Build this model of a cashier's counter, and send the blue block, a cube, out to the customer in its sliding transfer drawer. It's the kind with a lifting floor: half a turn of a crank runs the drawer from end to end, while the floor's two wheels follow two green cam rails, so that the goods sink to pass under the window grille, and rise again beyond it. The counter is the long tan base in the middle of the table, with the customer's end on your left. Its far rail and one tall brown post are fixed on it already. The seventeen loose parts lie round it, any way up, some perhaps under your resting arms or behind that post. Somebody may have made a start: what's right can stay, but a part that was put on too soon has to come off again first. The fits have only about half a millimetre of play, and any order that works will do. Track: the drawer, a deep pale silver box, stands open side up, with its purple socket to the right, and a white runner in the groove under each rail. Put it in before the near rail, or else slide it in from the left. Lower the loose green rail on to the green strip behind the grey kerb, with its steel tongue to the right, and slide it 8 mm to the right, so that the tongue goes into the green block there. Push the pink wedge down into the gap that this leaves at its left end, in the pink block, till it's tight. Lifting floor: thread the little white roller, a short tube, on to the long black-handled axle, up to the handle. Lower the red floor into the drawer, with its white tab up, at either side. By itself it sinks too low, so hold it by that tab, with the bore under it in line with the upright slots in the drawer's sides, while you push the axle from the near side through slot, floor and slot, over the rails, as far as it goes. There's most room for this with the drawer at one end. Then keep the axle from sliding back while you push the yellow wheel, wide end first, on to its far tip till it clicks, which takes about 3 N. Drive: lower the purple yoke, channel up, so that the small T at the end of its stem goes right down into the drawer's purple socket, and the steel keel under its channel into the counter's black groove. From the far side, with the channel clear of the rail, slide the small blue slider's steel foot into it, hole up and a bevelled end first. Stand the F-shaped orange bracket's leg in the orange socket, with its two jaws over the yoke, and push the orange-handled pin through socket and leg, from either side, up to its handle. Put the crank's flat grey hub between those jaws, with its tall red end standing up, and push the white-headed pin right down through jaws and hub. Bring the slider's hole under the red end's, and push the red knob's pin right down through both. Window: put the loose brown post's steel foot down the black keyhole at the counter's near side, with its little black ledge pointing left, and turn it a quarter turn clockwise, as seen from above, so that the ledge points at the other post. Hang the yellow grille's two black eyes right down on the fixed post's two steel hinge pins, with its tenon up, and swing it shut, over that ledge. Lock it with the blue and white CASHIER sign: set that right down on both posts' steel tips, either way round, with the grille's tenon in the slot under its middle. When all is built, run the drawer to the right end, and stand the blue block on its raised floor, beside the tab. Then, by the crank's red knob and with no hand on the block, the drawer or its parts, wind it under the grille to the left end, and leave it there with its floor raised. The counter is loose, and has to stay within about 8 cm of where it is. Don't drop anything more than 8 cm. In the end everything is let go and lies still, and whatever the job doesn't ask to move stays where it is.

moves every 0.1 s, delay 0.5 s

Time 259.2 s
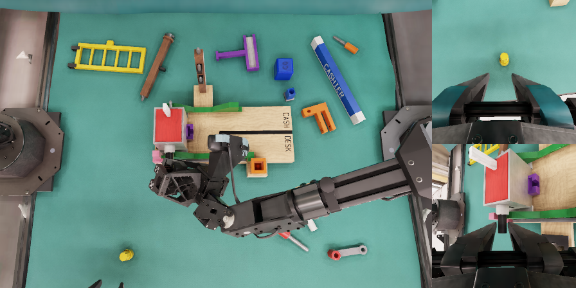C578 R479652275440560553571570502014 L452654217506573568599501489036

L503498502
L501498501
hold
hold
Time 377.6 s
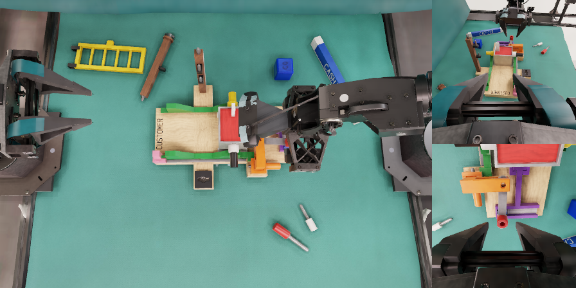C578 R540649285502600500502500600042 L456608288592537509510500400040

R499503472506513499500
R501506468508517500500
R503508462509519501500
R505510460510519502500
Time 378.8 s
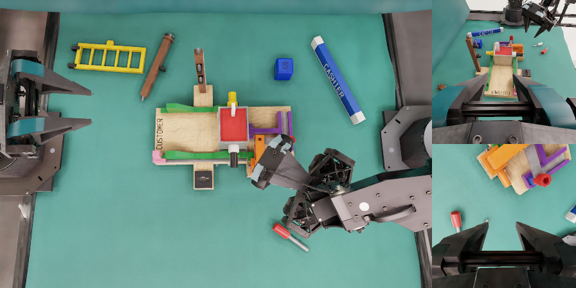C578 R547649260505598517557483581042 L456608288592537509510500400040

R517511471504514515500
R514507474502512515500
R508504485501507510500
R504504495502502504500
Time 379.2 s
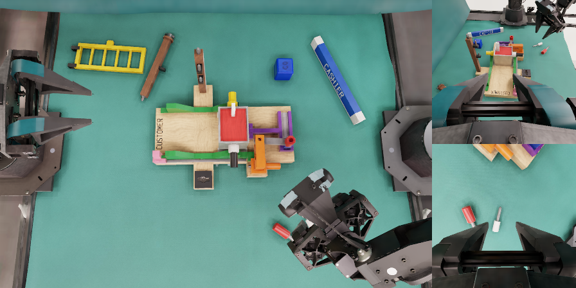C578 R552652247496596527579487560042 L456608288592537509510500400040

R501504501
R501504503
R501504502
R501503502
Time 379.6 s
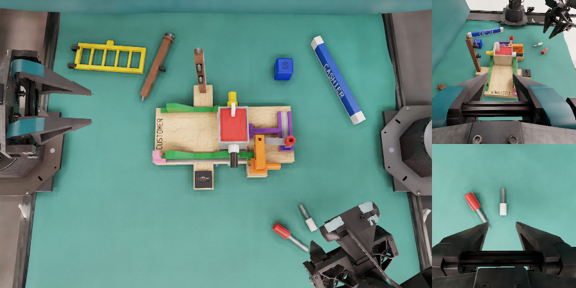C578 R557655237484594530591502542042 L456608288592537509510500400040

R502503502
R502502501
hold
hold
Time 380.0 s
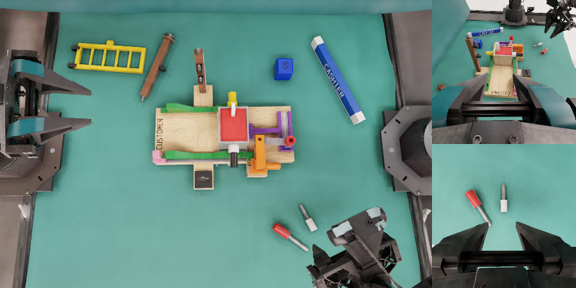C578 R558655236482593531591504541042 L456608288592537509510500400040

hold
hold
R501512508502499498495
R504525516503499496495
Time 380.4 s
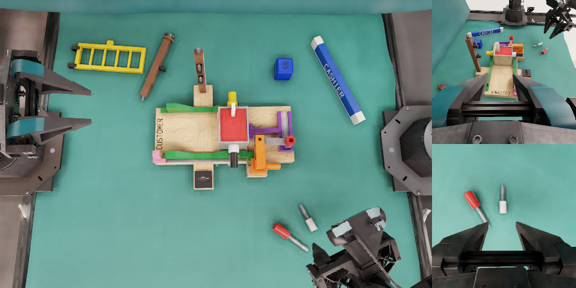C578 R558655236482593532591503541042 L456608288592537509510500400040

R500527515501499497492
R494522511499499500492
R492516508499500501492
R494514506499500500494
R494511506499501500500
R493508504498501501500
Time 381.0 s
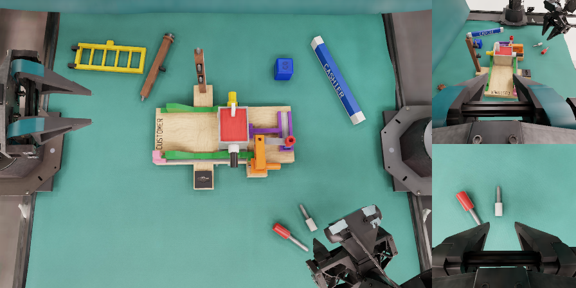C578 R559661238484593534590500543037 L456608288592537509510500400040

R494506503
R495504502
R497501502
R497500502
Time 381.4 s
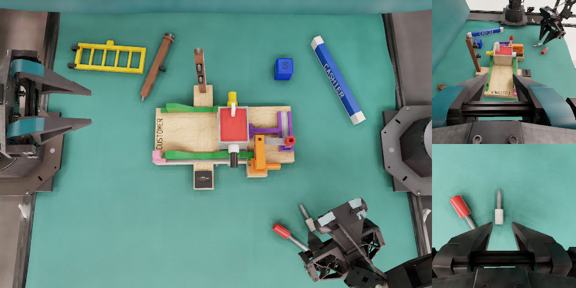C578 R558666241483593533590501544027 L456608288592537509510500400040

R497500502
R498500503
R498499502
R498500502
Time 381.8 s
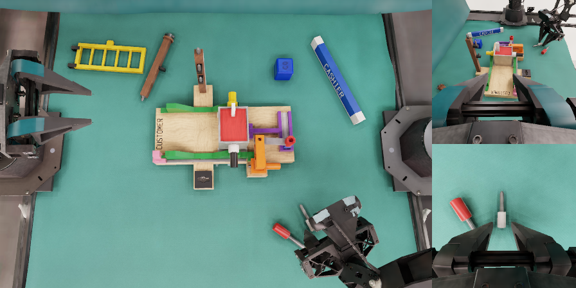C578 R556668241483593532590502544026 L456608288592537509510500400040

hold
hold
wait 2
R500500500500500501473
R500499500500500501473
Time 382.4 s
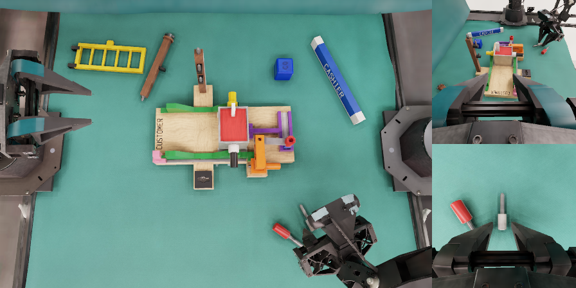C578 R556669242483593532590502543026 L456608288592537509510500400040

R500499500500500501487
R500499500499500500487
R500499500499500500487
hold
hold
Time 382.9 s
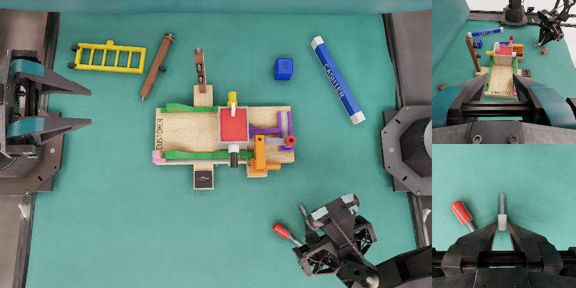C578 R556669242483593532590502543013 L456608288592537509510500400040

hold
hold
hold
hold
